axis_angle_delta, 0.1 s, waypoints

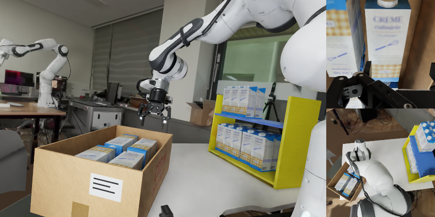R 557 203 215, -28 14 -95, -47 -88 0, 87. Camera -176 382 359, 96 -29 -7, -28 -95 12

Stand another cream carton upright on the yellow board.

position: 0.6 0.8 -3.8; rotation: 0.49 0.85 0.20 3.5; gripper: 8.8
